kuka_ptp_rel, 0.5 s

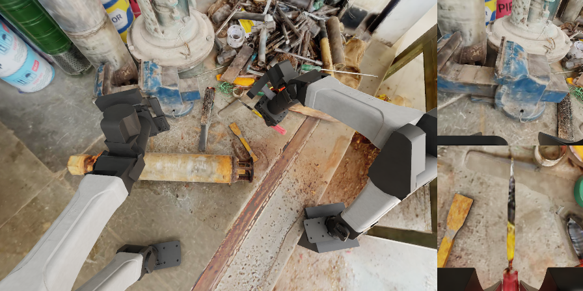R joints 19 114 89 -47 -6 -23, 387 -172 61, 24 19 -95, 67 -74 2, 21. L joints -13 79 49 4 -12 -12, 404 238 168, 90 0 -43, 5 -99 10, 74. Camera 98 70 663, 35 -5 -94, -14 -99 0

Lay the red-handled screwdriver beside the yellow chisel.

R: PTP_REL {A1 2.22, A2 3.01, A3 4.58, A4 -1.20, A5 5.88, A6 21.10}
R: GRIP(0.5)
L: GRIP(73.6)
